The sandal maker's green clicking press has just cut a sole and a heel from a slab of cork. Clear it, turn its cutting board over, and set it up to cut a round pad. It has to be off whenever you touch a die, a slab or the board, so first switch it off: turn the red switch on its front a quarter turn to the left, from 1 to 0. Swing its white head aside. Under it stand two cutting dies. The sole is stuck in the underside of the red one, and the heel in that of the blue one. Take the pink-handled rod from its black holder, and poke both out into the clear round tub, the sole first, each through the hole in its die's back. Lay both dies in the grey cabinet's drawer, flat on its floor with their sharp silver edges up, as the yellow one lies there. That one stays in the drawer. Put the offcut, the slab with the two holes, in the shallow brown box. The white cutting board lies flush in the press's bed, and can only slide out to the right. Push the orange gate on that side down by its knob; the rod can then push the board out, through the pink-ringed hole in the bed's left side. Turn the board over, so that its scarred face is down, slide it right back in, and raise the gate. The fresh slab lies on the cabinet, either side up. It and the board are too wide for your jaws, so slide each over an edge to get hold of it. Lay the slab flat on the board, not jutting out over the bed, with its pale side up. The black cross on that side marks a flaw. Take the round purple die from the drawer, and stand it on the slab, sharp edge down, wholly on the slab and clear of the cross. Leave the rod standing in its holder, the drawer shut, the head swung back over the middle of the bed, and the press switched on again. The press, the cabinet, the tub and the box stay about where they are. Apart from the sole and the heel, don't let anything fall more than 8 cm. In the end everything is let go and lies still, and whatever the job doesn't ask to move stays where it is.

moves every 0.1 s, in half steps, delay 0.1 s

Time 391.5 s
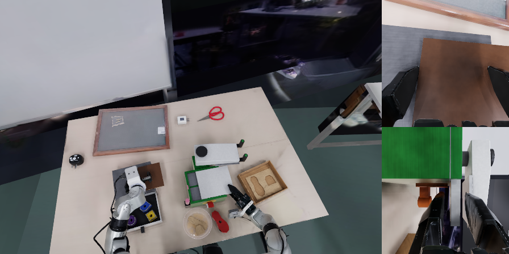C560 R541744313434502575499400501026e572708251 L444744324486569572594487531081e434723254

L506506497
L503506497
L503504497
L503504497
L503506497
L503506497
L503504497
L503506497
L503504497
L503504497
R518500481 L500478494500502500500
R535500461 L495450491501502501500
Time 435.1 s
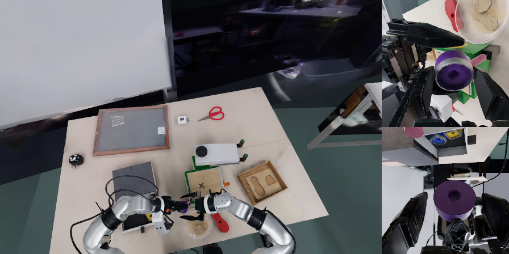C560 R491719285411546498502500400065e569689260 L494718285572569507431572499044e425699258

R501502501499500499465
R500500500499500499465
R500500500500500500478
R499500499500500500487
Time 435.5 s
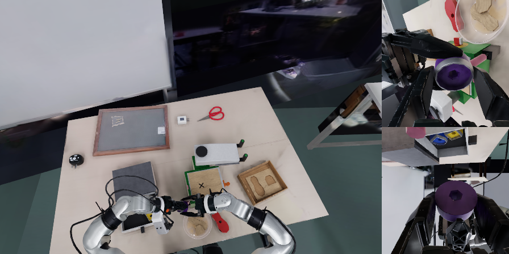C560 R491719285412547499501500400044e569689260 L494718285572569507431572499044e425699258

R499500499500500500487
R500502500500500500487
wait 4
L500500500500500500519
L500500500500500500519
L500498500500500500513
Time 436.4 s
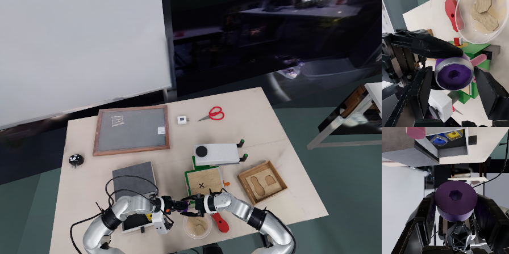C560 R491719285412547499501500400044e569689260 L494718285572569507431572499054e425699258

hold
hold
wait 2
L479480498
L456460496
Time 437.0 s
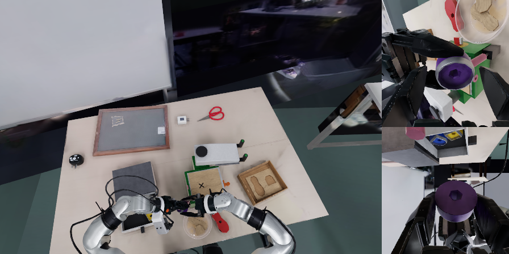C560 R491719285412547499501500400044e569689260 L493718285572569507431572499061e425698257

L458458495
R516490499 L462458494494498497500
R530482500 L459456494490492498500
R549478510496512501490 L465466497480480499500
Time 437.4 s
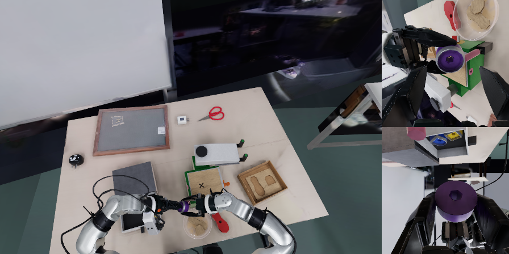C560 R493719286412547499501500400044e570688259 L486712284571570507430571497061e423694254

R557478516491522502490e525470456 L478480496475474499500
R547490522486534505490e519476461 L489496497469470498500
R533504524483538505490 L492500497467468500500
R523516525480542505490 L493502498466468501500
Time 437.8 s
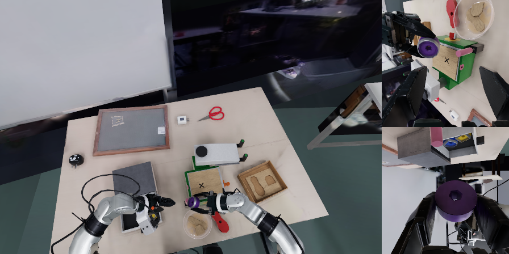C560 R502716289412547511486496401044e574684252 L482708284570571508432570477061e421689249

R523518528481544503490 L493504498467466503500
R523520528480544502490 L493506498467466503500
R523520531480544502490 L493506498467466503500
R525520531480544502490 L494506500466466501494
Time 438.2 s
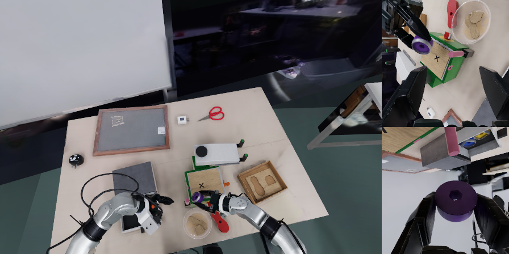C560 R506719295417547529461486409044e575684250 L481708283567573508438562452061e420687247

R525522531480546502490 L492506500466466501495
R517516519451554520490 L492508500464464502500
R508508506420560540490 L492508500466466504500
R503504497399564556490 L492508500466466504500
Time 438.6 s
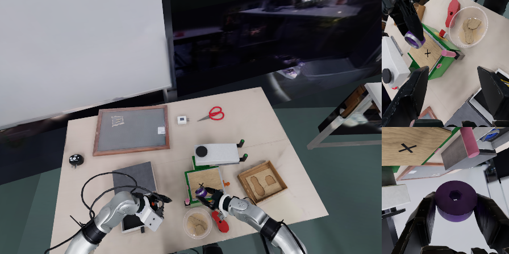C560 R509721299424549543438467429044e575684249 L480708283565576506449550430057e420685246

R501502499395566560490 L493508501467466503500
R500502497395568560490 L493508501467464503500
R500500497395568560490 L492510500467464503500
R501500499394568561490 L492510500467464503500
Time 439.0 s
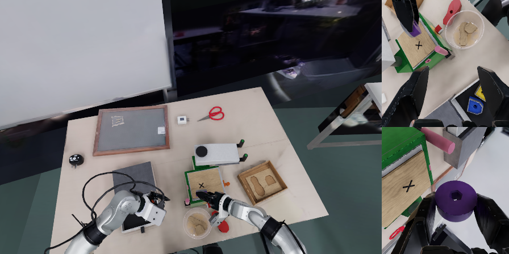C560 R510722299425550544441420490044e575685249 L479709283563578505464534413057e421684247

R500500497394566561490e506516492 L493510501467466503500
R500500497394568561490e506516492 L491508502467466503500
R497490500398568560490 L490508504467464503500
R493486498399566561490 L490508504467462503500
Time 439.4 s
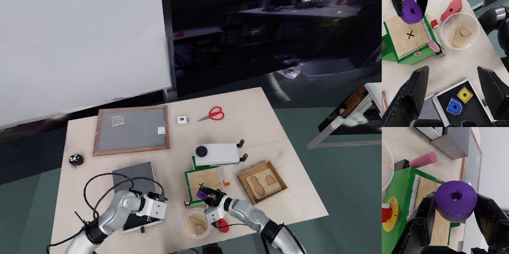C560 R510723300426551544483422561044e576687248 L479710282561579501481516403057e422683249

R497496497396566561490 L491508502467462503500
R509502519427554550490 L490508504467464503500
R521508541454540539490 L490506504467464503500
R531510561476534533490 L493504507477474502500
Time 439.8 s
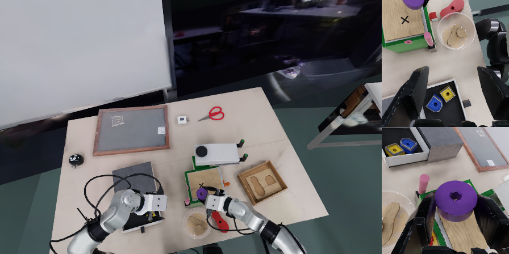C560 R511724301425550544529466589044e576688249 L478711282559580498501497400057e423682251

R535506568481534530490 L494504505489486502500
R533506567484532530490 L495504507499494501500
R535506568486532529490 L497502506
R534508564487530528490 L497500506
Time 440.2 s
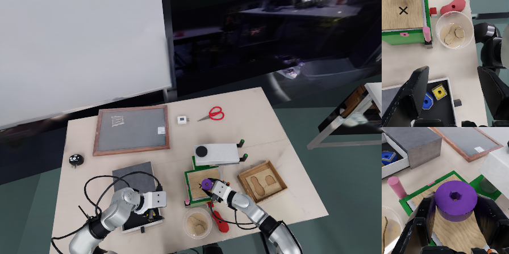C560 R516727311427544552551485585044e575693251 L477711282559581496509489401057e424682253

R530506554489526524490 L497500506
R525506545492522518490 L497500506
R517498531496516514490 L498500504
R509502519500508508490
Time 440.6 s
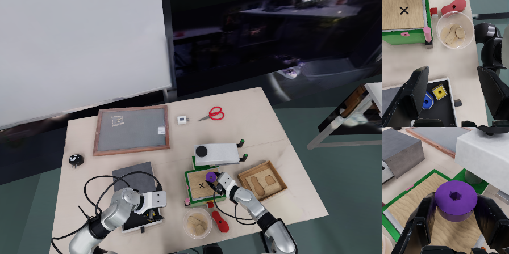C560 R520731319430541559564498577044e573697254 L477711282559581497509489401057e423682253

R504506510503504506490
R501508507
R503508506
R504510504
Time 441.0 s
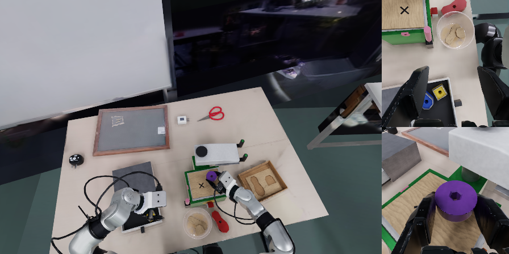C560 R521733321430539560566502575044e573699254 L477711282559581497510489401057e423682253

R504510504
R501510504
R500504503
hold
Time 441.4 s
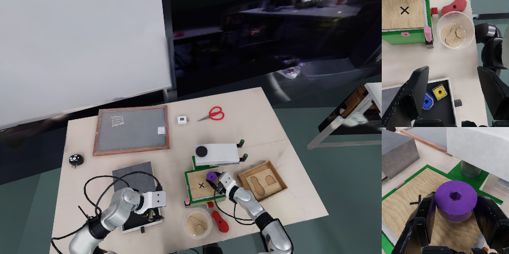C560 R521736321431539561566501575044e572701254 L477711282559581497510489401057e423682253

R501496501e502508496
R501494501e502508496
R501490504
R500488506
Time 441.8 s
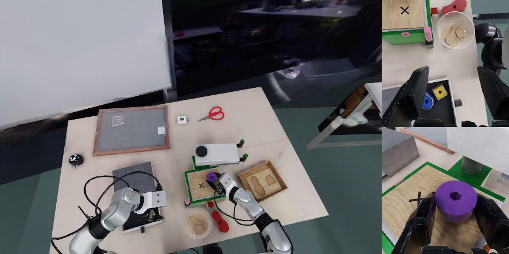C560 R522737321431539561566501575044e572702254 L477711282559581497510489401057e423682253

R500494503
R500496503
hold
hold
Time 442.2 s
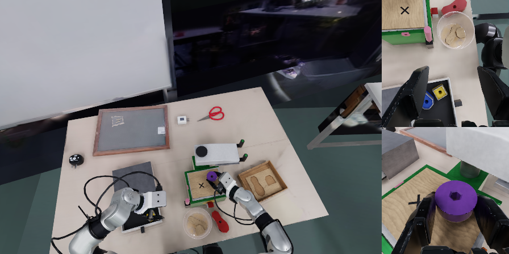C560 R522736321431538561566500575044e572702254 L477711282559581497510489401057e423682253

hold
hold
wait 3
R499508499
R499512499
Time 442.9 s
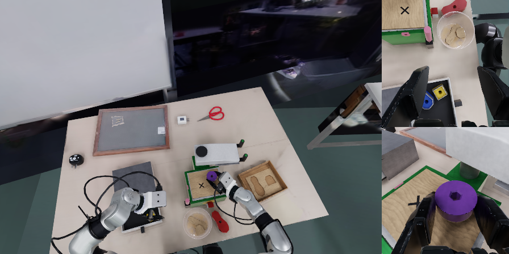C560 R521736321431538561566500575044e572702254 L477711282559581497510489401057e423682253

R500514500
R501512501
R500514500
R500512500
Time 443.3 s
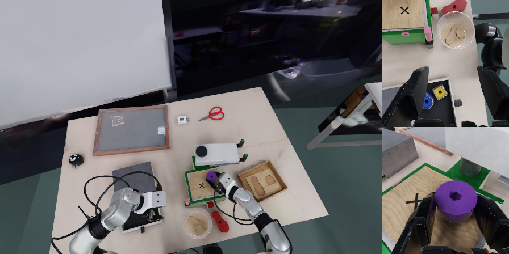C560 R521738322431538561566500575044e571704254 L477711282559581497510489401057e423682253

R499508499
R501504499
hold
R500502497499500501519
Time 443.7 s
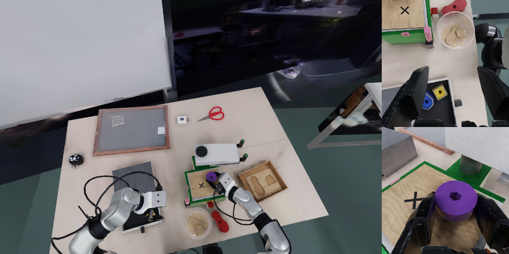C560 R521739322431538561566500575044e571704254 L477711282559581497510489401057e423682253

R500502497499500501519
R500502497500500500514
hold
hold
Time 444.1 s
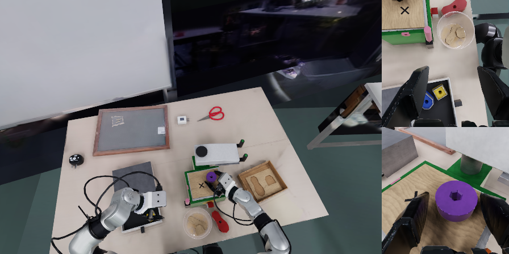C560 R521739322431538561566500575061e571704254 L477711282559581497510489401057e423682253

hold
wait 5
R512478489
R525456477
R529456455
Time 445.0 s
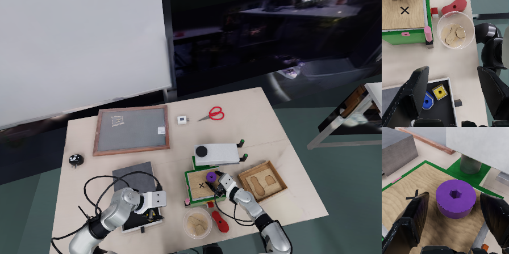C560 R523737320431538562566499575061e573703253 L477711282559581497510489401057e423682253

R529468439
R518478443
R511484441501498507500
R513490437
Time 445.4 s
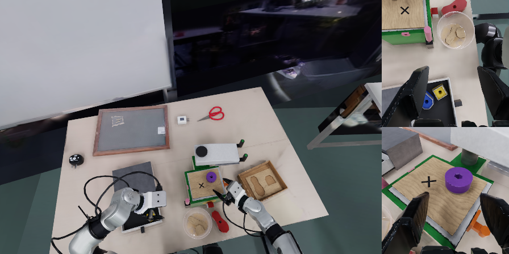C560 R530733310432540561567500575061e578695244 L477711282559581497510489401057e423682253

R520496433
R513502431
R514514428
R513516437503498500500
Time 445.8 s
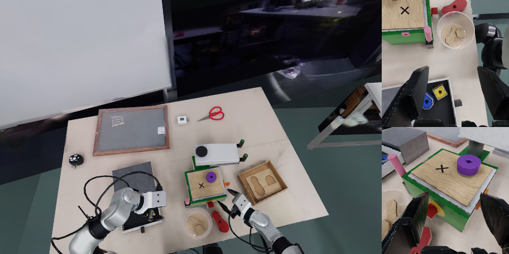C560 R534734298431538562567501574061e580690236 L477711282559581497510489401057e423682253

R510528440
R507544439
R505544449
R505548455
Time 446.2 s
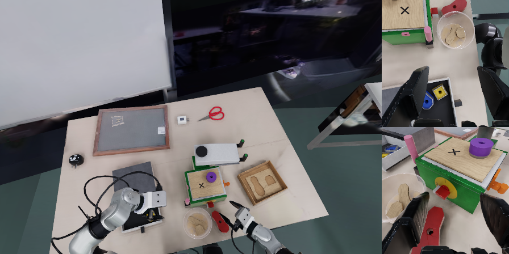C560 R536739288431537562567500574061e580690232 L477711282559581497510489401057e423682253

R505550455
R504554453
R504536469
R503532473
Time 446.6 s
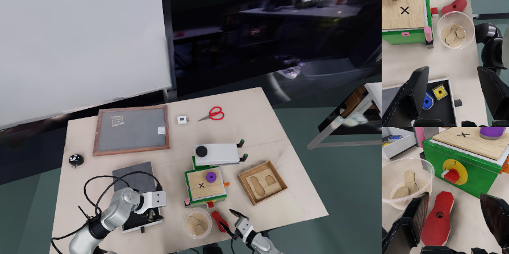C560 R536746282431536563567499574061e581694230 L477711282559581497510489401057e423682253

R504532475
R503534470
R504530475
R503526476
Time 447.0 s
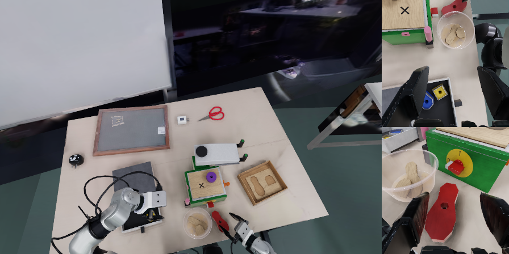C560 R536750279431536563567499574061e580697230 L477711282559581497510489401057e423682253

R504526478
R503524476
R503524476
R501522477
